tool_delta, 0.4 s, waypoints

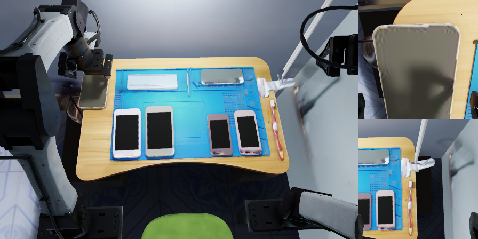R 341 415 299, -3 87 50, 100 1 4, 98. L -242 678 415, -1 100 5, 100 1 0, 98. Camera 723, 3 93 37, 100 -3 0

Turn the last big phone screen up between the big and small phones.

R500500500500500500501 L493500520500498500501
